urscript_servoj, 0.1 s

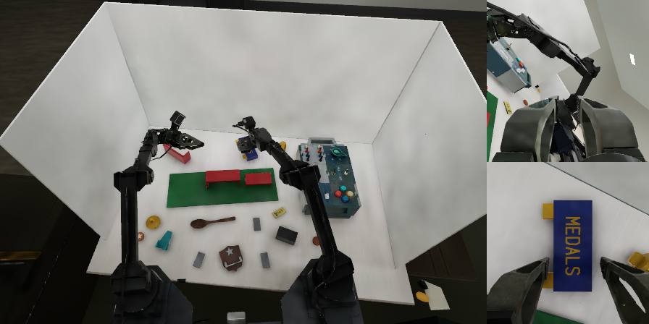R joints 17 56 -37 -1 45 1, 622 -90 45, 41 13 -91, 30 -96 0, 65. L joints 2 63 -41 -91 116 48, 492 117 251, -37 -91 17, -39 32 86, 20. Camera -167 -8 1059, 57 -4 -82, -6 -100 1
servoj([0.2928, 0.9784, -0.6390, -0.0242, 0.7777, 0.0198]) # right
rq_move(4) # right
servoj([0.0380, 1.0970, -0.7215, -1.5919, 2.0316, 0.8292]) # left
rq_move(178) # left

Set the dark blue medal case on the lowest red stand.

servoj([0.2958, 1.0216, -0.6786, -0.0252, 0.7784, 0.0192]) # right
rq_move(0) # right
rq_move(176) # left
